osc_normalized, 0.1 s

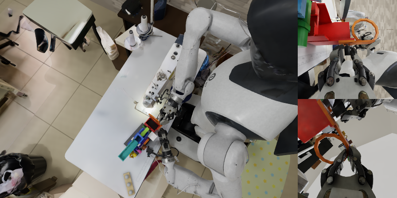R 206 222 209, 1 96 -27, -85 15 50, 8. L 171 254 110, 66 -75 9, -5 8 100, 18. Camera 237 308 1017, 12 -21 -97, -87 -50 0

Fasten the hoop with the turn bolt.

[0.000, 0.000, 0.000, 0.000, 0.000, 0.000, 1.00, 0.008, -0.001, 0.001, 0.000, 0.000, 0.000, 1.00]
